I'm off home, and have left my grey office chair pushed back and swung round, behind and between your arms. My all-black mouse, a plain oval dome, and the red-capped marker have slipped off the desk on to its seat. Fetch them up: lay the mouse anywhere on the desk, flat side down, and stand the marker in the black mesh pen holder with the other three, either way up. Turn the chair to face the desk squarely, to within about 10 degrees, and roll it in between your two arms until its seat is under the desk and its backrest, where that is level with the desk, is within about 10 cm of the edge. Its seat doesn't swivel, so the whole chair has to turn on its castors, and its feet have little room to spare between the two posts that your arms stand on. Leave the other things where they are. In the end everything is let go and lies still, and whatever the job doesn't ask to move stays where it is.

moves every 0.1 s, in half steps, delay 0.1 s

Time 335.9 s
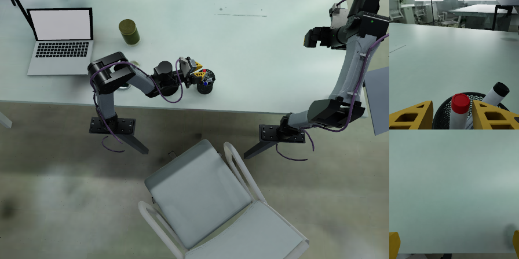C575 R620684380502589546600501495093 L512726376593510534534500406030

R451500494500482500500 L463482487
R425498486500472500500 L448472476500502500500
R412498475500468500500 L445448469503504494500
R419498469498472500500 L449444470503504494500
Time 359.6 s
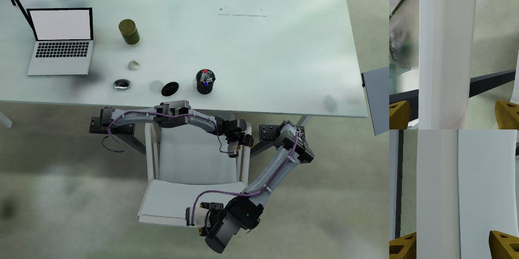C575 R507719220449585488504516599052 L567789300565564459431572504070

R482502572518508504500 L461440560503488494500
R484502590522508504500 L457446560502486498500
R477500610525512506500 L449458557498484502500
R471500627527514506500 L438464553497482506500
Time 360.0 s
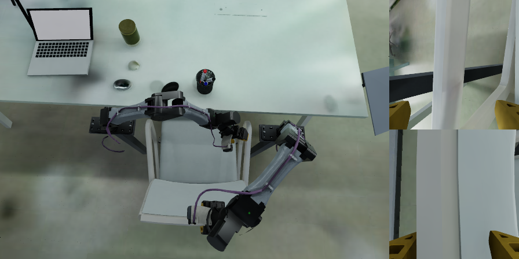C575 R508719222449585488504516599052 L559779307566565462430571501070

R464500619527516506500 L459478540498486504500
R456500624525516508500 L457478540495482506500
R453500626523516510500 L449478542493480511500
R455498630521514510500 L430478548491476517500
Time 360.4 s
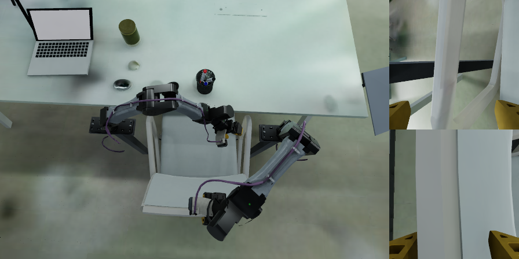C575 R509719230451587491505513599051 L550773311565567464428569497070

R457498612519514510500 L452482544493480513500
R459498610519512510500 L447482543493478515500
R459498606517512513500 L433492540492476521500
R461498606515508513500 L411498542488474527500
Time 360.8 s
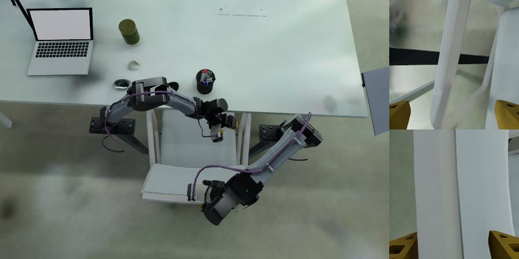C575 R508719241452587495509511599051 L543766316566567467426567489070

R463498587513508513507 L433502538492478523500
R461498590513508513500 L433498540492476523500
R460496592513508513500 L425500538490476525500
R460496596511508513500 L407498540488474529500
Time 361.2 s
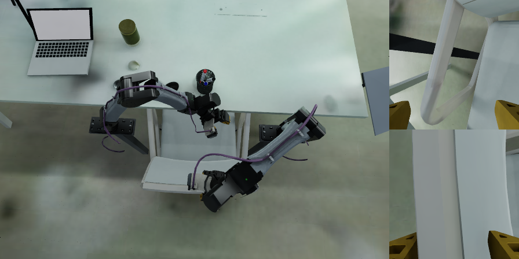C575 R508719250452587497509509599050 L533760320564570469424561480070

R461496586511508513500 L429502534492478525500
R462496592511508513500 L428500532490476525500
R460496598511508513500 L420502531490476527500
R463496604511508513500 L401502537489472531500
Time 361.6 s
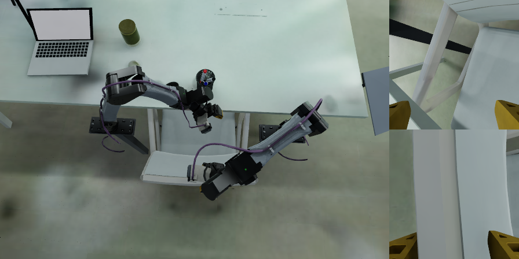C575 R508719256452587496509509599050 L524755324563573471422556471070

R461496590511510513500 L422506533490476527500
R462496594511510513500 L424502530490476527500
R462496598511510513500 L418504529488474529500
R466496601511510513500 L400500531487472533500
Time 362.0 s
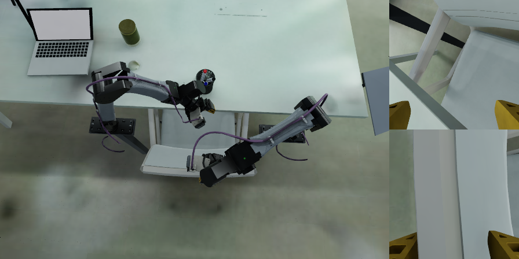C575 R508719264452588496509510599050 L515749329561575474422550462070

R467496587511510513500 L420506527488476527500
R466496591511510513500 L422502525488474527500
R466496595511510513500 L414504525487472531500
R468496601511508513500 L402496528485470533500
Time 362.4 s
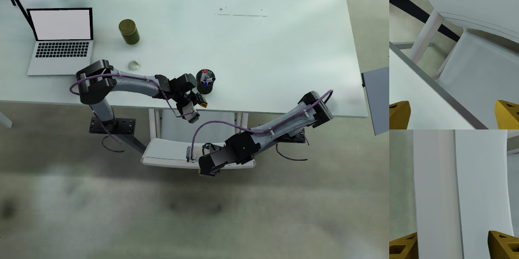C575 R507719272452588496510510599050 L506744333559577477424543452070

R469496587511508513500 L422500525488474529500
R468496593511510513500 L422500523487474531500
R468496599511510515500 L418500523483472534500
R469496603511508515500 L412488532483466534500
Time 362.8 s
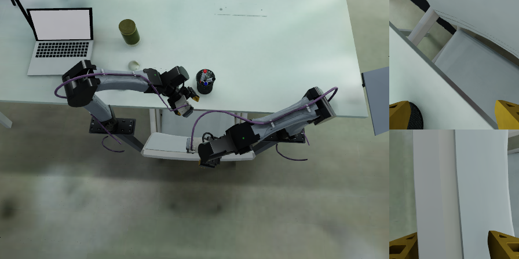C575 R507719280452588495510511599050 L497737337556580480427536442070

R471496611513508515500 L419470537483464532500
R470496619513510513500 L427460538483462532500
R468496615513510515500 L439460537482464530500
R470496619515510515500 L443460541482464530500
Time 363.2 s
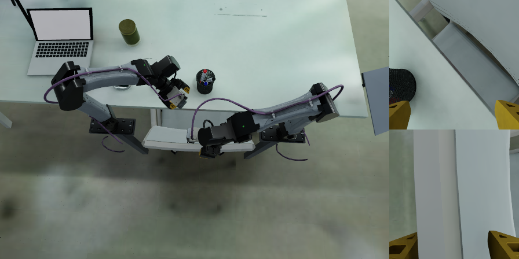C575 R508718289452588494509512599050 L487730343553583483435527429070

R472496621515510515500 L445460543480462530500
R473496613515510513500 L451466542480464530500
R474498601513508513500 L454464544480462528500
R476498592513508513500 L454468546478462530500
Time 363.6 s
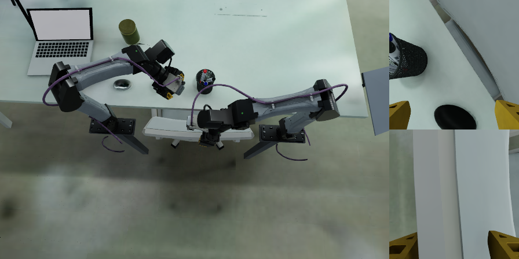C575 R507718300452588495511512599050 L483719351551585487446520418070

R476498576513506513500 L460478544478464530500
R478498546509500513500 L457488540476466530500
R478498522505498512500 L457500534476468530500
R478500506501494512500 L457504532478470528500
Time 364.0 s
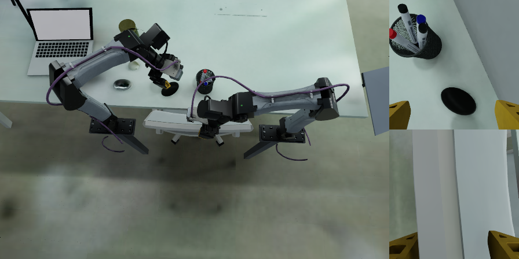C575 R507718307452588497512510599050 L480709358550586491460514410070

R478500500499492512500 L462506527480474524500
R476500500499492512500 L471514516484482521500
R477500494497490512500 L473518512484486519500
R479500488495488512500 L473518512486486519500
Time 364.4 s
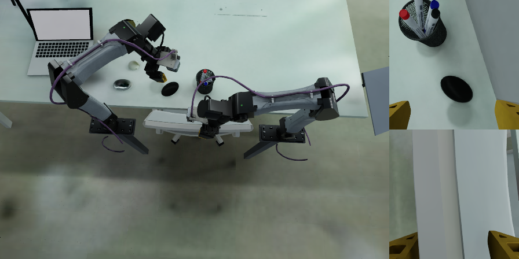C575 R507718307452588497512510599050 L476706362547588492468508406070

R479500484493488513500 L473516516487486517500
R478500480491486511500 L477514516487486517500
R480500476491484511500 L477516516487488517500
R480500472489484511500 L477516516487488515500
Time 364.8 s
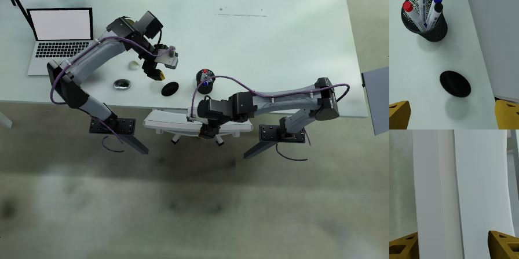C575 R507718307452588497512510599050 L474704364546588492472506404070

R479498470487482511500 L477518516487486515500
R479500470487482511500 L481520512489490515500
R479498470487484511500 L487520509489492515500
R477498470487484511500 L489522507489494515500
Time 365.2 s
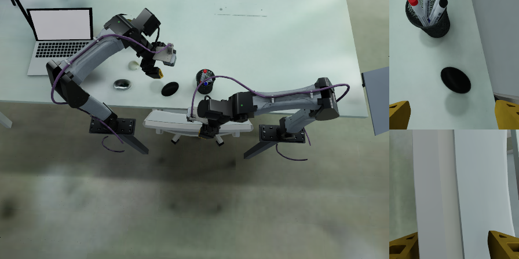C575 R507718307452588497512511599050 L472703365546589493475505403070

R477498470487484511500 L491524507489494515500
R477498470487484511500 L491526507489494515500
R477498470487484511500 L491526509489494515500
R479500470487484511500 L491520507493494511500
